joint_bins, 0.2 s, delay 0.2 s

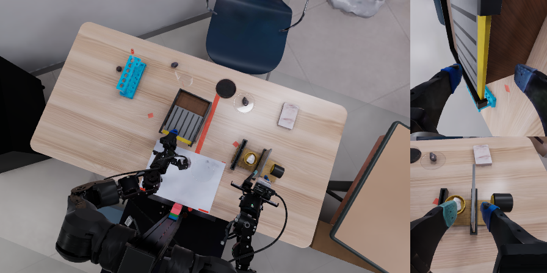R joints -26 33 -3 110 29 -19 -19, 289 -241 164, 85 -10 -51, -11 -99 1, 30. L joints -10 -28 61 84 47 7 46, 323 96 101, 90 -2 -44, -44 3 -90, 64. Camera 216 -62 1137, 14 5 -99, 33 -94 0

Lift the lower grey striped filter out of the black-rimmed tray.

128 128 128 128 128 128 128 81 128 142 130 99 151 162 135 98
